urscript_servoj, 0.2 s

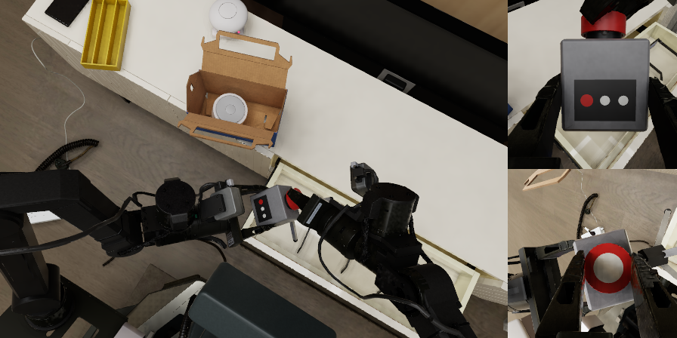R joints 42 102 -94 25 14 33, 373 11 222, 19 75 -64, 15 -66 -73, 36. L joints -46 93 -26 -70 1 15, 333 47 204, 65 -70 -29, -71 -70 10, 64. Camera 277 43 869, 15 9 -98, 51 -86 0
servoj([0.7337, 1.7749, -1.6412, 0.4407, 0.2492, 0.5789]) # right
rq_move(163) # right
servoj([-0.8002, 1.6252, -0.4464, -1.2293, 0.0180, 0.2566]) # left
rq_move(94) # left

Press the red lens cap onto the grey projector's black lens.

servoj([0.7505, 1.7844, -1.6124, 0.4190, 0.2509, 0.5857]) # right
rq_move(198) # right
servoj([-0.8035, 1.6247, -0.4463, -1.2338, 0.0126, 0.2566]) # left
rq_move(129) # left
